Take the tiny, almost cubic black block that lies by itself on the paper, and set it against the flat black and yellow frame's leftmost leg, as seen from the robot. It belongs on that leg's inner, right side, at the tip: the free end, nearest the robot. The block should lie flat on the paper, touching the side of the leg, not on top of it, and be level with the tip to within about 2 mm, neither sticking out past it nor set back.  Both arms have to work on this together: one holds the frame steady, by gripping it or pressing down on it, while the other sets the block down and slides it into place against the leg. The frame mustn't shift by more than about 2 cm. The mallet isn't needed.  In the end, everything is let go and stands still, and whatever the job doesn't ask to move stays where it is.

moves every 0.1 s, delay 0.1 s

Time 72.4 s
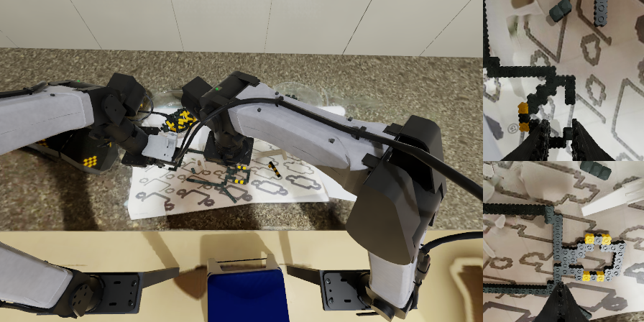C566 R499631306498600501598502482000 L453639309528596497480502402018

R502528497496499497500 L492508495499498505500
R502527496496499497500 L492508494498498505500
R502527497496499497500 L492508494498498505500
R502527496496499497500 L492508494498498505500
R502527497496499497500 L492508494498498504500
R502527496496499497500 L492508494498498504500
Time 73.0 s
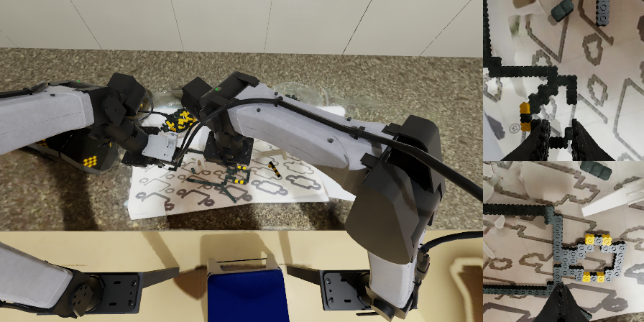C566 R499631306498600501598502482000 L453639309528596497480503402018

R502527497496499497500 L493507495498498504500
R502527496496499497500 L494506497499498504500
R502527496496499497500 L494506497499498503500
R502527496496499497500 L494505497499498503500
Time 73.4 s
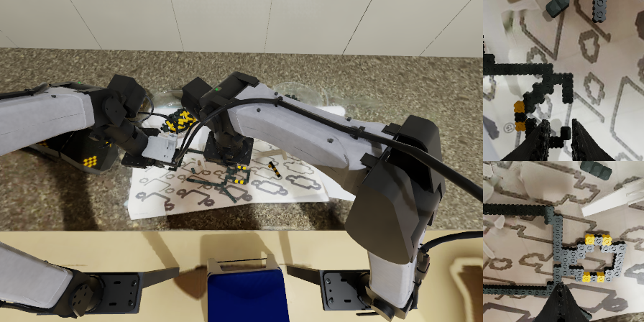C566 R499632306498600501598502482000 L452639308527596496480502402018

R502526497496499497500 L495505497499498503500
R502527497496499497500 L495505497499498503500
R502524496497499497500 L495505497499498503500
R502518496497499498500 L495505497499498503500
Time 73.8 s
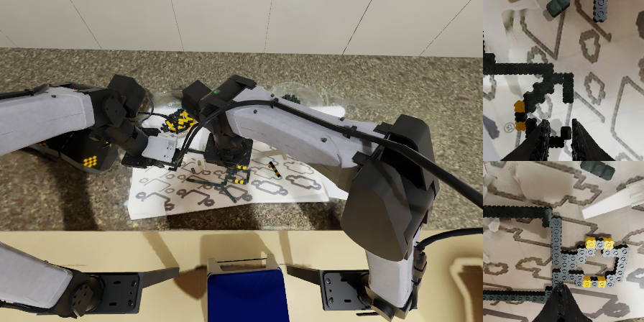C566 R499634306499600500598501483000 L452640308527596497480502402018

R502516497 L495505496499498503500
R502515497 L495504497499499503500
R501515497 L497502498
R501515497 L498501499
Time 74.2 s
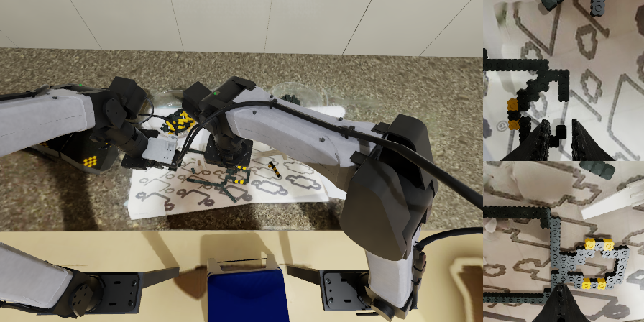C566 R499634306499600500598501483000 L452640308525597496481501402018

R501515497 L498501499
R501515497
R501515497
R502514497
R501510497
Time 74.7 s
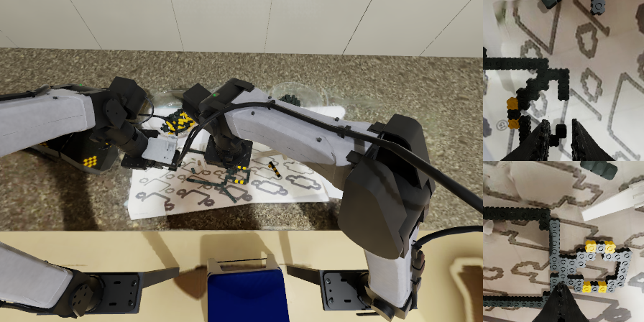C566 R499636306500600499599500483000 L451641308525597496481501402018

R500504499
hold
hold
R498505500 L500502499
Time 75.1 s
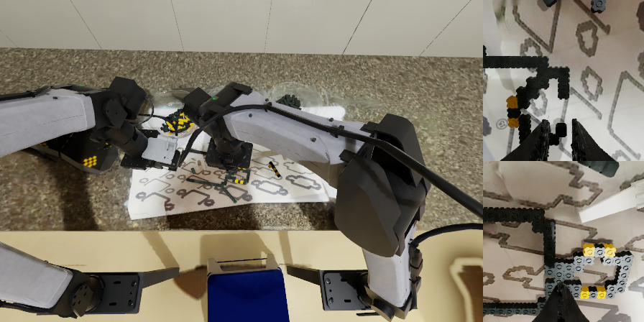C566 R499638305501600498599499483000 L451641308524597496481501402018

R498509500 L500503499
R498513500 L500504500
R499515500 L500504501
R499511500 L500503502
R499509501 L500502502
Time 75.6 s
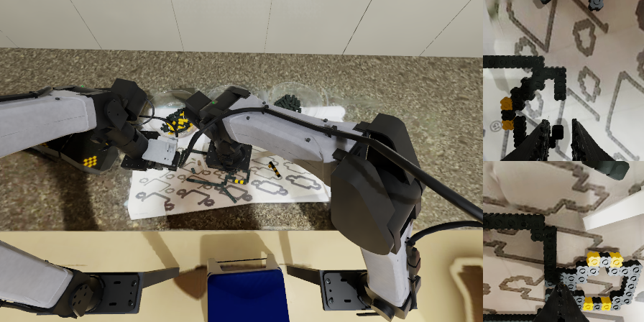C566 R499641306501600498599498483000 L451642307524597495482500402018

R499509501 L500502502
R499510501 L500502501
R500508499 L500503501
R499506499 L500504501
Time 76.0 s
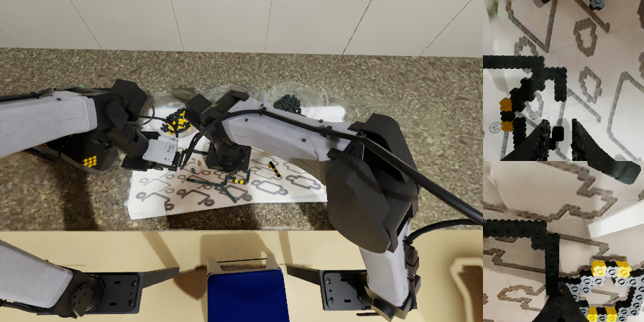C566 R499643306501600499599499483000 L451642307524597495482500402018

R500506499 L500504502
R500506499 L500504502
R500506499 L500504502
R500506499 L500504502
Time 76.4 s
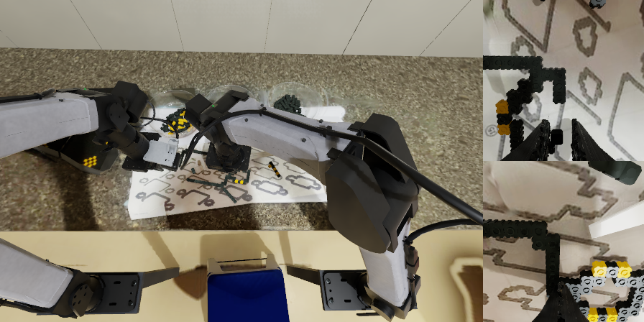C566 R499643306501600499599499483000 L451643307524597495482500402018

R500506499 L500503502
R500505499 L500502502
R500506499 L500501502
R500505499
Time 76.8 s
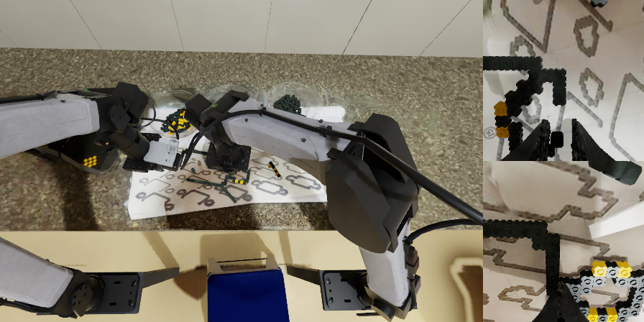C566 R499643306501600499599499483000 L451644307524597495482500402018

R500505499
R500505499
R501505499
R501505499
R501505500
R500505499
R500505499
R500505499
R501505499
R501505499 L500500500500500500495
R501504499 L499500499500500500495
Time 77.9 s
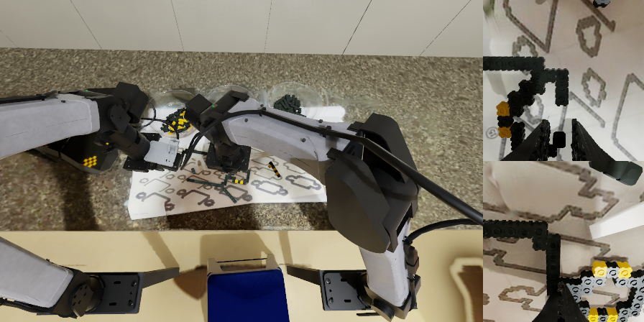C566 R499643306501600499599499483000 L451644308524597496482501402017

R501504499 L499500498499500500495
R501504499 L499500497499500500495
R500504499 L500500496499500500495
R500504499 L500500496498500500495
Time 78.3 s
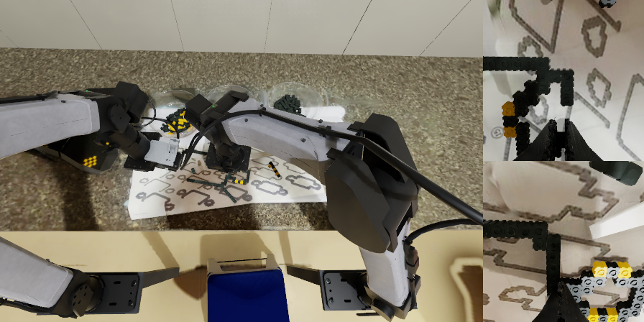C566 R499643306501600499599499483000 L451644308524597497482502402007

R500504499 L499500495498500500495
R501504499 L499500495
R501504499 L499500495
R501504499 L500500495498500500507
R501504499 L500500495
R500504499 L500500495
R501504499 L499500495
R501504499 L499500495
R501504499 L499500495
R501504499 L500500495
R501504498 L500500495
R501504498 L500500497
R501504498 L499500500500500500500
R501503498 L499500502
R501503498 L500500503502500500500
R501503498 L500500503
R501503498 L500500503
R501503498 L500500503
R501503499 L500500503
R501503499 L500500503
R501503498 L500500503
R501503499 L500500503
R501503499 L500500503
R501503498 L500500503
R501503498 L500500503
R501503499 L500500503
R501503498 L500500503
R501503498 L500500503
R501503498 L500500503
R501503498 L500500503
R501503498 L500500503
R501503498 L500500504
R501503498 L500500504
R501503498 L500500505501500500500
R501503498 L500500505
R501503498 L500500505
R501503498 L500499505
R501503498 L500500505
R501503498 L500500505
R501503498 L500499505
R501503498 L500500505
R501503498 L500500505
R501503498 L500500505
R501503498 L500500505
R501503498 L500500505
R501503498 L500499505
R501503498 L500500505
R501503498 L500500505
R501503498 L500499505
R501503498 L500499505
R501503498 L500499505
R501503498 L500500505
R501503498 L500500505
R501503498 L500500504
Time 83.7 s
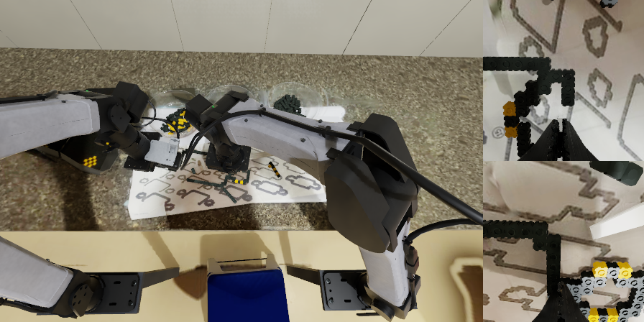C566 R499644306501600499599499484000 L451644309524597497482502402006

R501503498 L500500504
R501503498 L500500504
R501503498 L500500504
R501503498 L500500503
R501503498 L500500503
R501503499 L500500503
R501503498 L500500503
R501503498 L500500503
R501503499 L500500503
R501503498 L500500503
R501503498 L499500502
R501503499
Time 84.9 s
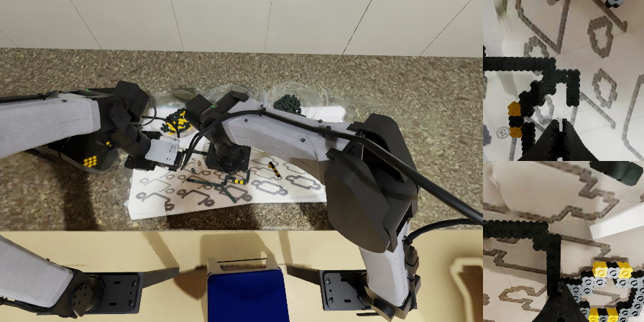C566 R499644306501600499599499484000 L451644309524597498482503402006

R501503499
R501503498
R501503498
R501503498
R501503498 L499500498499500500514
R501503498 L499501496498500501509
R501503498 L501498493498500499500
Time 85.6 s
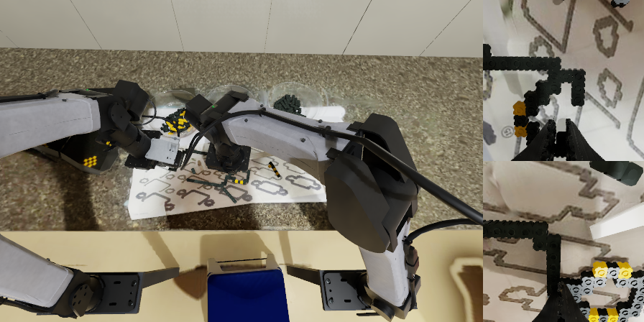C566 R499644306501600499599499484000 L451644310525597499482504402013

R501503498 L504494490497500497500
R501503498 L507488491499501495500
R502503498 L510481492500501493500
R501496498500500500500 L511473495503501492500
R501488498501500501500 L511464497507501492500
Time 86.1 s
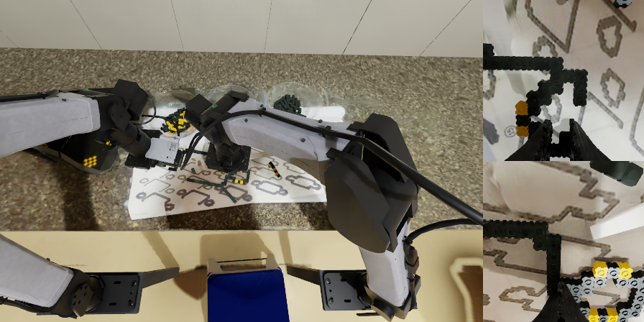C566 R499644306501600499599499484000 L452644311525597499482504402015

R501472498503500503500 L503457498505501492500
R501457498505500505500 L495454497501501493500
R506442494505500506500 L488454494495501493500
R510427491506500506500 L485454491492501494500
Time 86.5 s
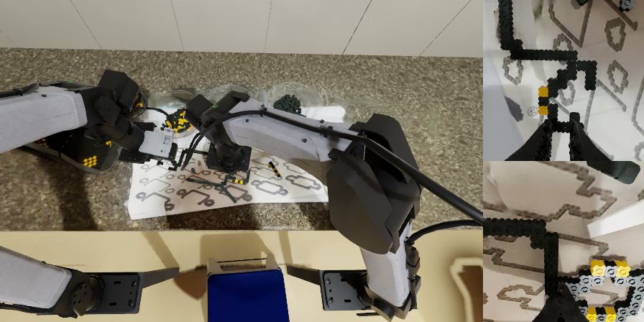C566 R499643306500600499599500484000 L450637314528596504484509402015

R514423487505500505500 L487456485490502494536
R518429483503500503500 L488460480488503494536
R517451485500500501540 L496472477489504494519
R514470488499500499540 L503482476490504495500
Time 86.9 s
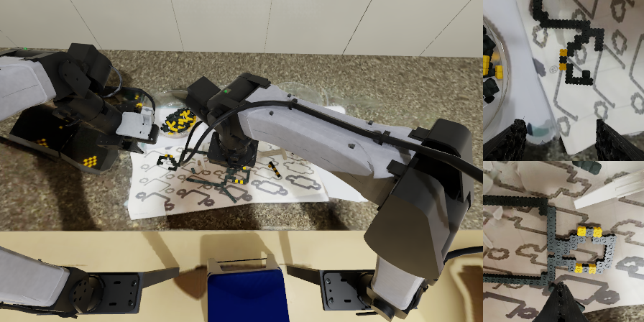C566 R501628304496600503599505484007 L442626317529595503486508401050

R510480490499500498535 L508490476491504495500
R508483492499500499511 L509491479493503495500
R507482493499500499506 L510490483494502495500
R507482494 L510490484495502495500
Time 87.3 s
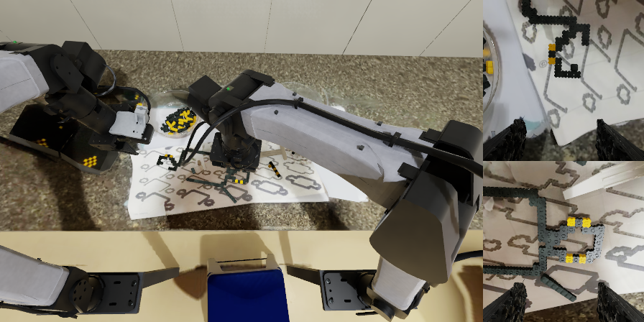C566 R502627303497600502599503484049 L441625315530596499484504401050

R506482494 L510490485495502495500
R505482495 L510490485495502495500
R505482496 L510490485495502495500
R505482496 L510490486496502495500
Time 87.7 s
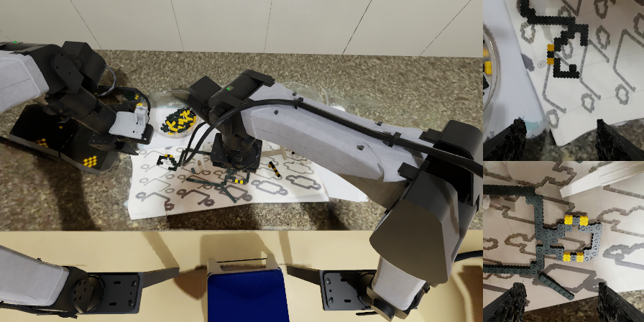C566 R503627302498600501599502484049 L441625314530595499484504401050

R505482496 L510490486496502495500
R505482496 L510490486496502495500
R505482496 L510490486496502495500
R503482497 L510490486496502495500
R501483499 L508490488496501496500
R499483501503500503500 L505491491498501497500
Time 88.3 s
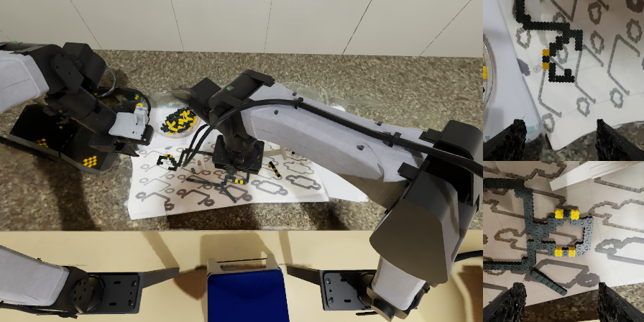C566 R505627301501600498599499484049 L442624313532595496484501401050

R497483503504500504500 L504492495
R497483503504500504500 L503492497
R497484503504500504500 L502493498
R497485503503500503500 L502493498
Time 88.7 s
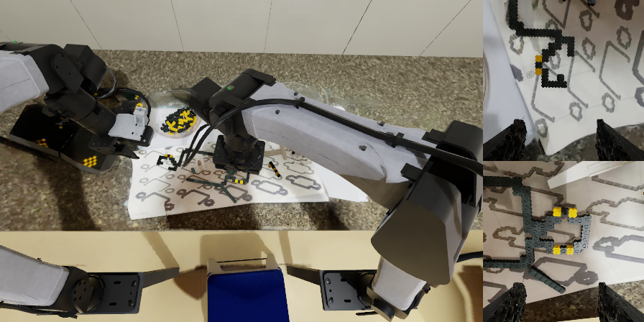C566 R505626300501600498599499484049 L443624312533594494483500401050

R497485503503500503500 L502493498
R497485503503500503500 L502493498
R497485503503500503500 L502493498
R496485503504500503500 L501493498
R496485504504500504500 L501493499
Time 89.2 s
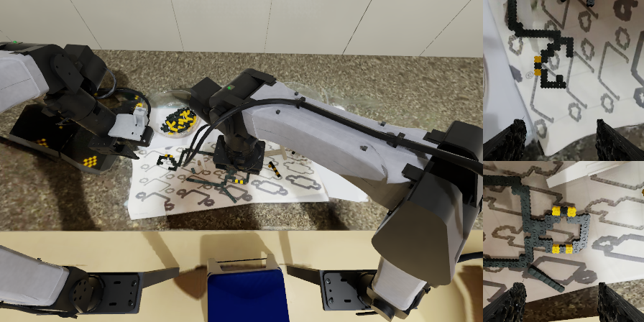C566 R505626300501600498599499484049 L443624311534594494483499401050

R496486504504500504500 L501494500
R496486504503500504500 L501496500
R496486504504500504500 L501496500
R496486504504500504500 L501496500
R496486504504500504500 L501496501
R496486504504500504500 L501496501
R496486504504500504500 L501496501
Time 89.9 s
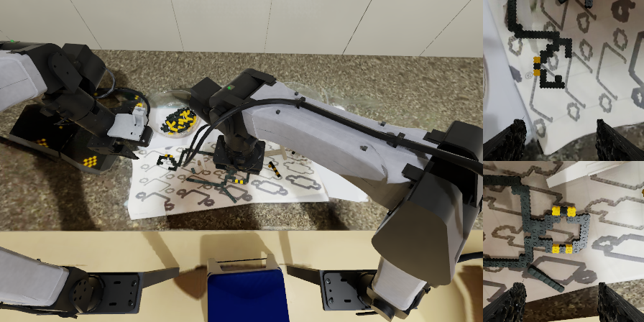C566 R505626300501600498599499484049 L443623311534594494483499401050

R496487504503500503500 L501496501
R496491503502500502500 L501496501
R497496503 L501496501
R498499501 L501497501
